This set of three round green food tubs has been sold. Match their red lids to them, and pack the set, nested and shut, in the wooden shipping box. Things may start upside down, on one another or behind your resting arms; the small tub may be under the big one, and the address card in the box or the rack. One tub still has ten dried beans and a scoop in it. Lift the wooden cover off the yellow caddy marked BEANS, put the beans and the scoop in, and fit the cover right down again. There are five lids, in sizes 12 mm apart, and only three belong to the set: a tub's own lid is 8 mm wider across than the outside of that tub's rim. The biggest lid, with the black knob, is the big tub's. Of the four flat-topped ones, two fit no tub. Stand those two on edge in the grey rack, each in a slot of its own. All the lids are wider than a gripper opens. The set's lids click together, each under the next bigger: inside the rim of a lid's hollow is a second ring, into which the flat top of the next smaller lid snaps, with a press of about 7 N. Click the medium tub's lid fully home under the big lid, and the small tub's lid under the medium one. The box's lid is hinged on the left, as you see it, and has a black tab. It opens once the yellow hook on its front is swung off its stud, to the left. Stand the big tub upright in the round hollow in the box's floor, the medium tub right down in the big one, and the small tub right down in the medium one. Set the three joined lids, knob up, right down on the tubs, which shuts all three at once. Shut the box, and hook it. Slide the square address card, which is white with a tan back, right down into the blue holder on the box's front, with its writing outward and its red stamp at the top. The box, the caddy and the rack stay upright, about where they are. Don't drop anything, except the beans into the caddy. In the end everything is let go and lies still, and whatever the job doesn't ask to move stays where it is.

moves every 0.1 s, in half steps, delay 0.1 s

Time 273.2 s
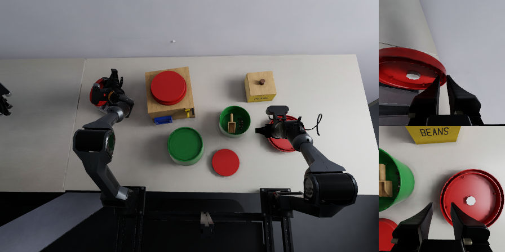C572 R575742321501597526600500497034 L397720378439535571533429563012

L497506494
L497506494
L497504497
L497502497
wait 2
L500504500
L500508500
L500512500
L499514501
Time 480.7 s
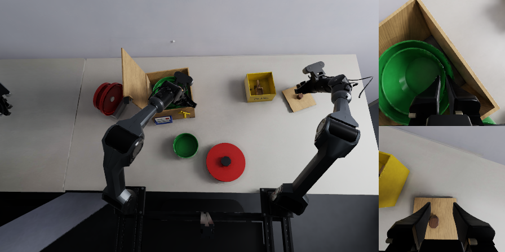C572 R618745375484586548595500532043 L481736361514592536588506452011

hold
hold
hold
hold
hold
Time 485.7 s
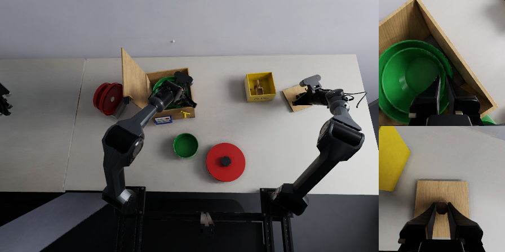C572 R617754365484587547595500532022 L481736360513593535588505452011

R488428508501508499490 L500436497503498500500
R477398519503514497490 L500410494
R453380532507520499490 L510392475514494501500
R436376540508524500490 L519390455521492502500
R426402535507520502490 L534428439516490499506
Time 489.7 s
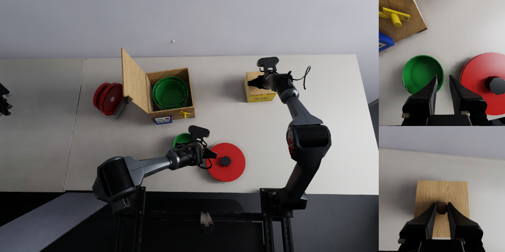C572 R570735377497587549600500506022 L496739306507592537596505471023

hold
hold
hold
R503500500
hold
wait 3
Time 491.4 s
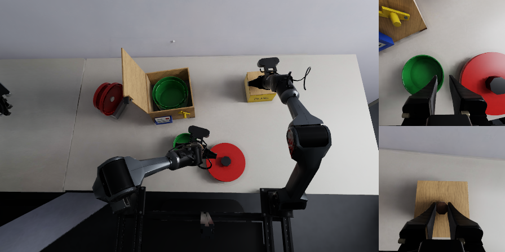C572 R570736377498586550600500505022 L496739306507592537596504471023

R500512500
R499514499
R499514499
R499514499
R499512499
R499512499
R499510499
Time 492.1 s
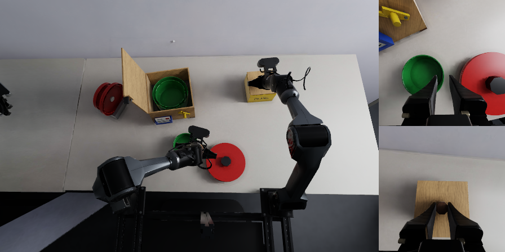C572 R570736378498586551600500505022 L496739306507592537596504471023

R499506499
hold
hold
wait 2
R500506497499498501490
R499512493496498501490
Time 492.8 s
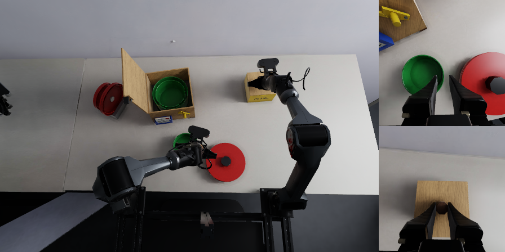C572 R570737377497587550600500505022 L496739306507592537596504471023

R500514492
R500518489494498500490
R500518489493498498490
R499516490494500500490
R500518489494500500490
R499516490494500500490
R499516490494498500516
R499518490494498500516
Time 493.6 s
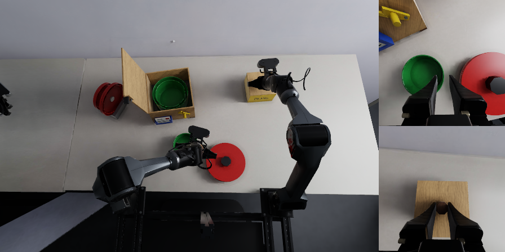C572 R570737377497587550600501505024 L496739306507592537596504471023

R499516490494498500512
R500508494
R500508494
R500506494
R502506496
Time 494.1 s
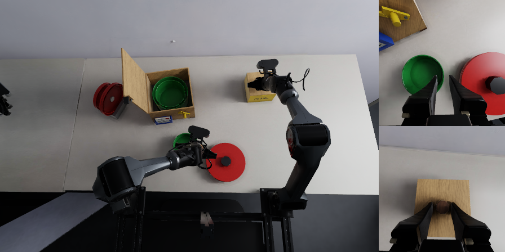C572 R570738377497587549600501506036 L496739306507592537596504471023

R502506496
R502506496
R502506496
R502506496
R502506496
R502504496
R502504496
R500504497
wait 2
L500516500
L500528503
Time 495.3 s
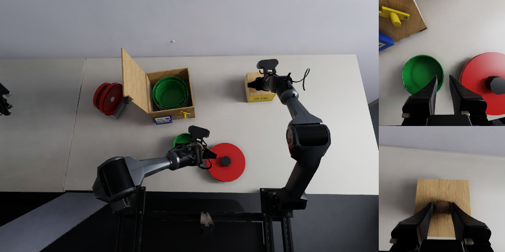C572 R570738377497587549600501506036 L496739306507592537596505471023

L500534503
L500524503
L500518503
L500516506
L500518506
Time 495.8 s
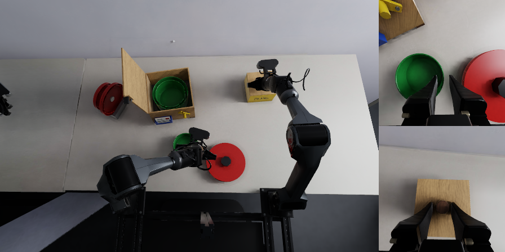C572 R570738377497587549600501506036 L496745306507593537595505470023

L500518506
L500518503
L500518503
L498514504
L498506504
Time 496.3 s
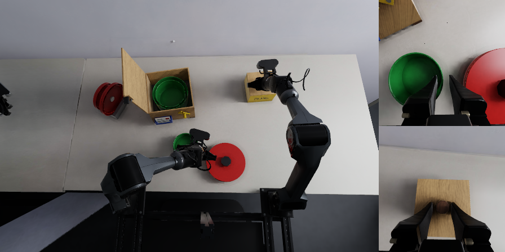C572 R570738377497587549600501506036 L496749306507592537595505470023

hold
hold
hold
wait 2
L497500503497498500476
L497500503497498500476
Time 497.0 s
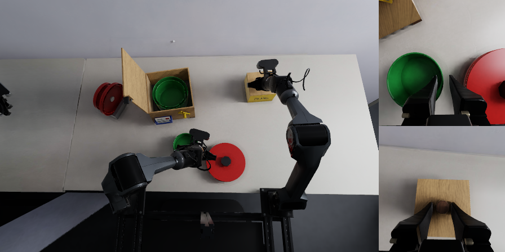C572 R570738377497587549600501506036 L496749306507592537595505470016

L499500501497498500491
hold
hold
hold
hold
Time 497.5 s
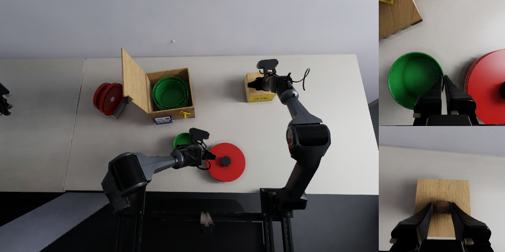C572 R570738377497587549600501506036 L496749306507593537595505470004

hold
hold
hold
R502486493 L500482500
R502470485 L501464501
R507442472501502499500 L503432506503504500497
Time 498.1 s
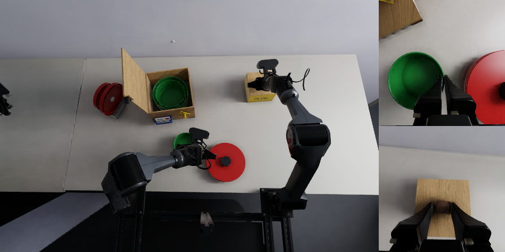C572 R570738376497587549600501506036 L496749306507593535596504471004

R512414459504504499500 L502402511504508499497
R523384454516506499500 L503376521504510499497
R534360458526508498500 L502366526504510499497
R540356449531510498500 L497364535504510502497
R541362441531512498500 L493366545504510502497
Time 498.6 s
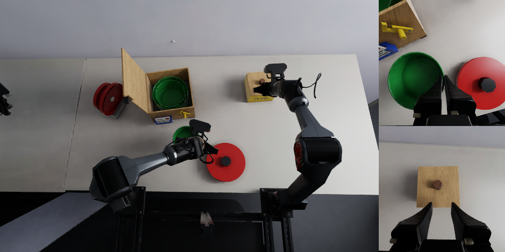C572 R575727363498589546600501501036 L498730309510593536595502468004

R540372431530512497500 L485376566504512502497
R538378424531512496500 L478384580504512502497
R533394429528512495500 L473412582504510502497
R528406436528510495500 L468436581504510502497
R524416440526508495500 L469456578503510503497
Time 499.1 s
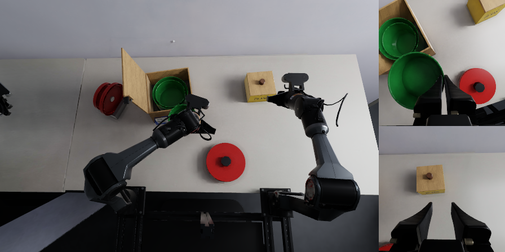C572 R582710346504583556600501492036 L495708324512593536593503464004

R516430464523506495500 L478474553503508503497
R513436464523506495500 L477482554503506503497
R515438454524506494500 L472488564503506503497
R517436441526508495500 L469488575503508503497
R513440458524506494500 L472488561503508503497
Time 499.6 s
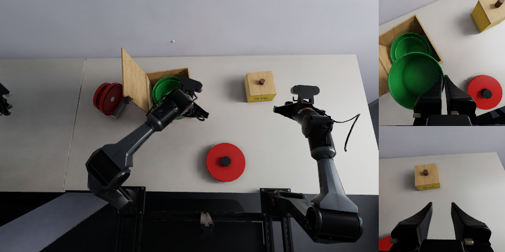C572 R586704332509579561599500486036 L489705340512593536592503460004

R512446457524506494500 L472492561504508502497
R512450448526508495500 L470496565504506502497
R514452435527510494500 L467498577504508502497
R510454455524506494500 L475496558504506502497
R507460463521506494500 L480506549504506502497
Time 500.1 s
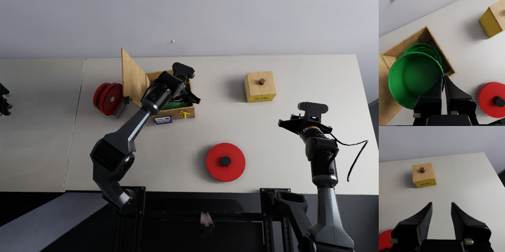C572 R588701319513574566598500480036 L482706353513593535590504457004

R506462468521504494500 L481512542503506500497
R506464468521506494500 L486516540503508500497
R507466475521504494500 L488510541506508500497
R505464487519502494500 L494508532507504499497
R503462500517500495500 L501506521507504499497
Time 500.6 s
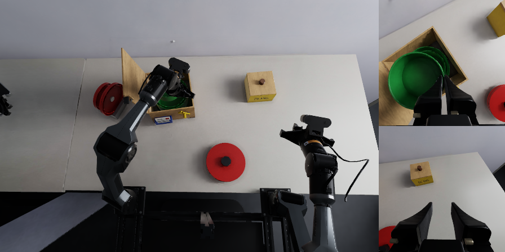C572 R589702312517571568597500476036 L479712359513594533589504455004

R501460507517498495500 L502506514507502499497
R501460507516498496500 L502508511507502499497
R500460508514498495500 L501510510506502500497
R500460508514498495500 L498510510
R500464508514500495500 L498510510
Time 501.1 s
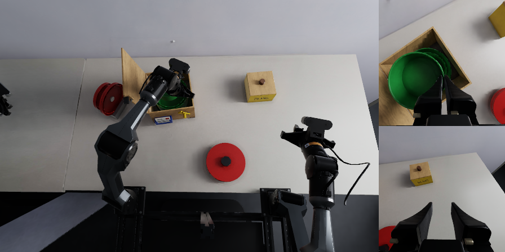C572 R590701311517570569597500476036 L479715360513593534589504454004

R500472508510500496500 L500504508506502500497
R501480507509500498500 L500498508506502500497
R503488506 L500494508506502500497
R501494504 L500492508506502500497
L501492507506502500497
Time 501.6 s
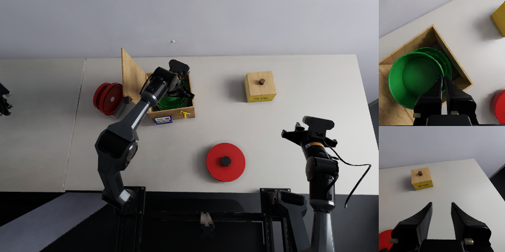C572 R590697312518566573597499476036 L479717360513593534589504454004

L501492507506502500497
L500492506
L500494503
L499496501
L499496501
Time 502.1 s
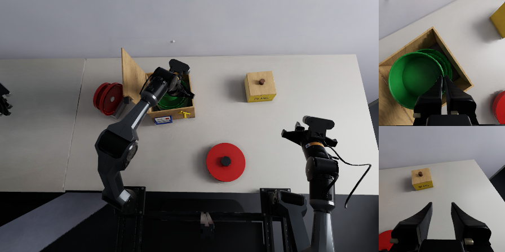C572 R590697313518566573597499477036 L479717361514593535589504454004

L500494500
L500494500
L500496500
L500496500
L500496500
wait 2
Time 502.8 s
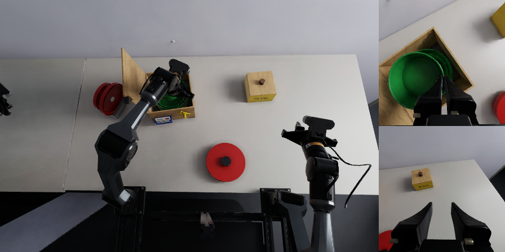C572 R590697313518566573597499476036 L479716361514593535589504454004

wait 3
L503510500
L503522500
L503540500
L501556501
L501566501
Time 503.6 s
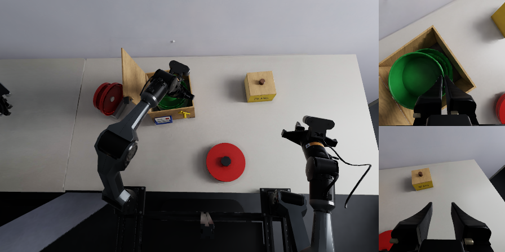C572 R590697313518566573597499476036 L479719361514592536588505453004

L501570501
L501554501
L501550501
L501546501
L501546501
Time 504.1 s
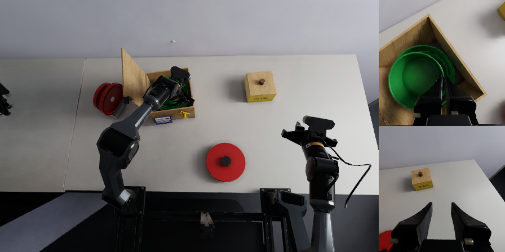C572 R590697313518566573597499476036 L479728361514592537588505453004

L500544500
L500538500
L501534499
L500530497
L499530499
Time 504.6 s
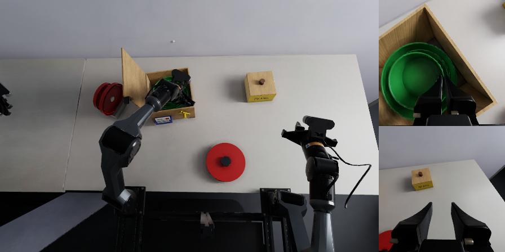C572 R590697313518566573597499476036 L479733362515592537588505453004

L499532499
L499530499
L500526497
L500520497
L500518497
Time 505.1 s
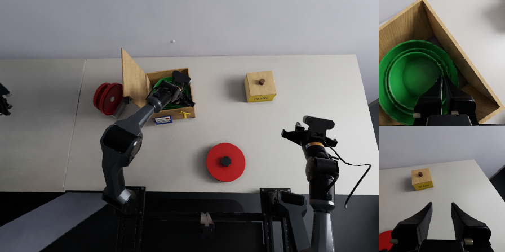C572 R590697313518566573597499476036 L479736362515592537588505453004

L499518499
L499516499
L499514499
L499508499
hold
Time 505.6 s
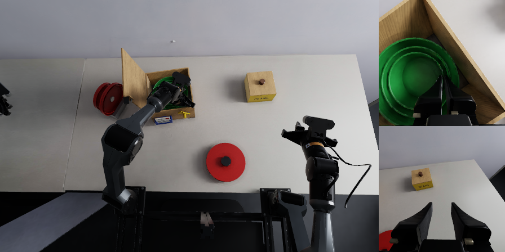C572 R590697313518566573597499476036 L479738361514592536588505453004

hold
hold
L497500500500502500514
L496500501500502500508
hold
hold
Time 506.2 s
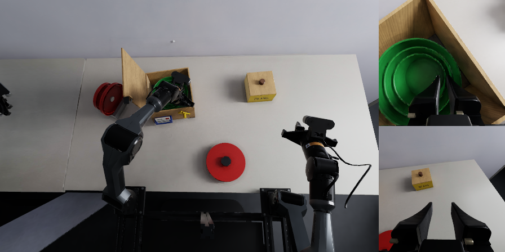C572 R590697313518566573597499476036 L478738362514592536589505454012

L502500496
L502500496
hold
hold
hold
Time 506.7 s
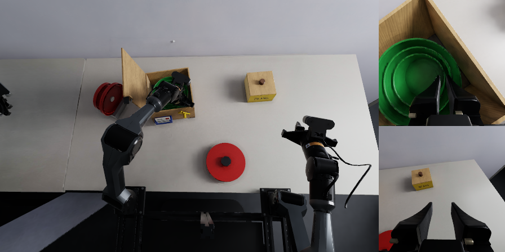C572 R590697313518566573597499476036 L478738362514592536588505453011

L500480497
L500462497
L500428494
L500398494
L524388478510504502510
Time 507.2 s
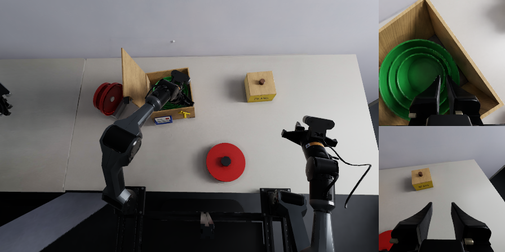C572 R590697313518566573597499476036 L478733361514593535588505453011

L548394461518510505510
L567428449517512501516
L570456446511510498512
L566478445507508496506
L544486465504504496500
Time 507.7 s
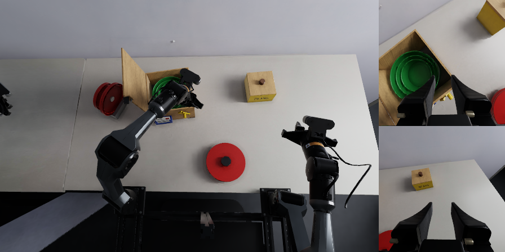C572 R590697313518566573597499476036 L490718353517590541585508448032

L544488465504504496511
L551488458503506494511
L560490447503508492505
L547490462505506493500
L544494459503506494511
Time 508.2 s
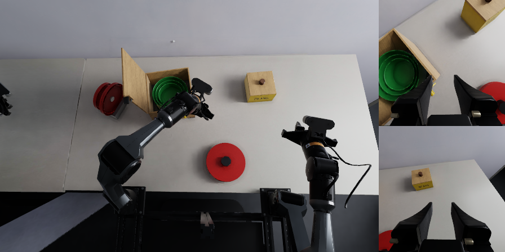C572 R590697313518566573597499476036 L500718343521589540582506443043

L544498451502506496511
L551500440500508494506
L539496456500504494500
L536500456500504494511
L538504446500506497511
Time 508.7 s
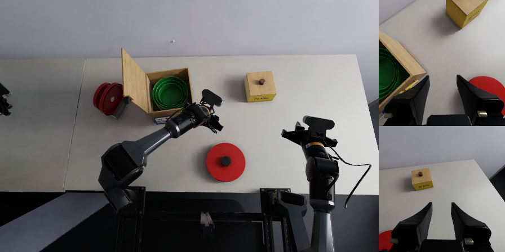C572 R590697313518566573597499476036 L509720333525589537580503440056

L542512434500508497505
L532504452500506497500
L529506452500506497500
L529508443499506499500
L532516432499508499500
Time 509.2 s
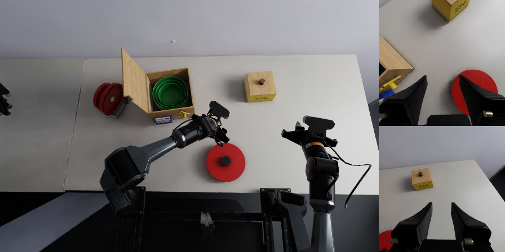C572 R590697313518566573597499476036 L515724321527590534577501436064

L526508449500506497500
L522510450499506499500
L522512441499506499500
L523518427497508500500
L519512447500506500500
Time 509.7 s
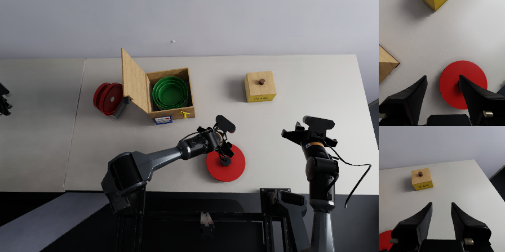C572 R590697313518566573597499476036 L520729306528592529573499432064

L515512448500506500500
L513512447500506500500
L511516444500508500500
L511512449500506500500
L510508466
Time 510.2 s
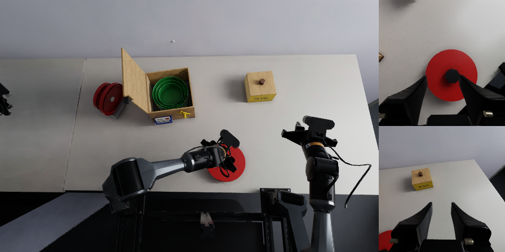C572 R590697313518566573597499476036 L522733296528592526570499429064

L509508478501504499500
L509512483
L509516486
L508518488501502501500
L506518489
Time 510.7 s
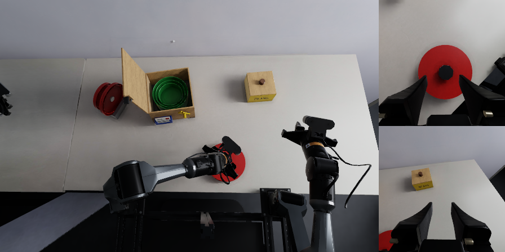C572 R590697313518566573597499476036 L523735291529592525569498428064

L506516489501504501500
L506516489
L506514492
L504510496
L503506497
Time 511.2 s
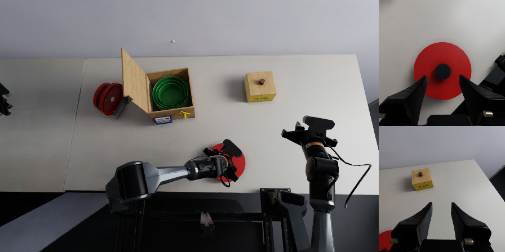C572 R590697313518566573597499476036 L524737289529592525568498427064

L501504499
L503504500
L503504500
hold
hold
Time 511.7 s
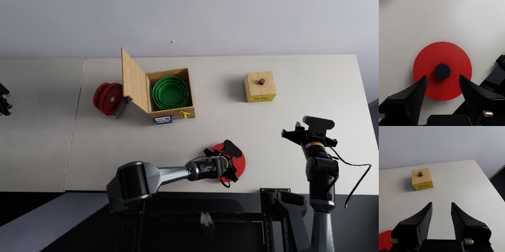C572 R590697313518566573597499476036 L524738289528592525568499426064

hold
hold
L503510503
L505522506499500501500
L508528509
L508528512
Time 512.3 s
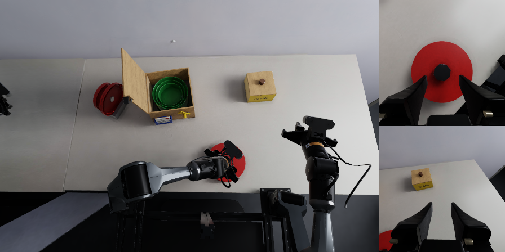C572 R590697313518566573597499476036 L524741289528593525567500426064

L511522512
L511516512
L509512513
L509510513
L509510513
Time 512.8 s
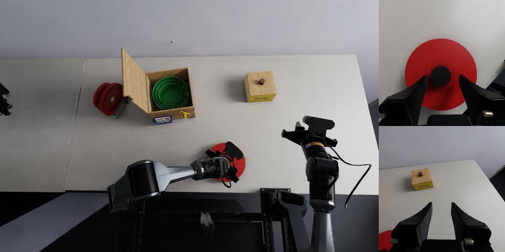C572 R590697313518566573597499476036 L526746289527593524566500425064

L508512514
L507506513
L504502510
L504496510
L502496509
